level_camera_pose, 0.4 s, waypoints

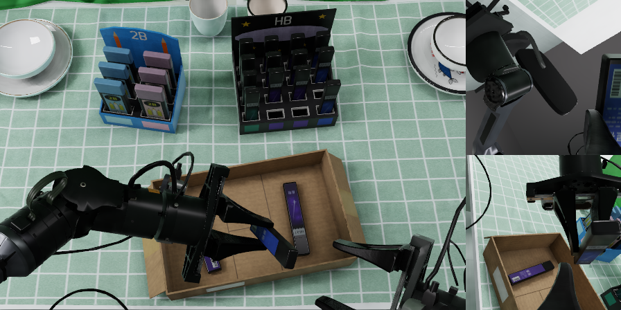R 109 570 100, -83 33 46, 26 -49 83, 61. L 25 632 166, 92 39 -6, 26 -49 83, 22. Camera 851, -1 92 39, 100 1 0
R527643275417533546526451583061 L506658292592539494526451583022

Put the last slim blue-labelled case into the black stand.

R527643276418533547527450583061 L506658291592538493527451583000
